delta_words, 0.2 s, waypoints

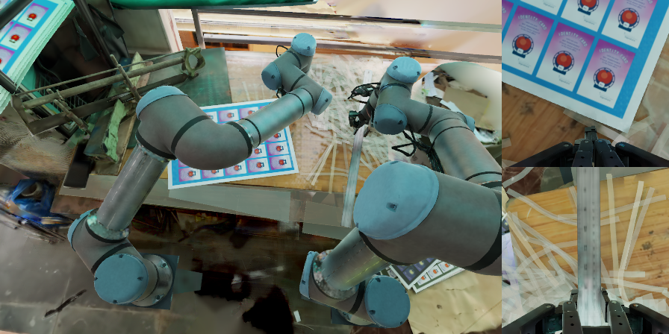R 393 861 494, 0 100 -1, -96 0 28, 30. L 163 948 672, -1 100 0, -50 0 87, 0. Camera 965, 0 92 38, 100 -1 0

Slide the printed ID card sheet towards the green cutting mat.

R right 0 close 30 L left 12 down 3 near 1 tipaway 0
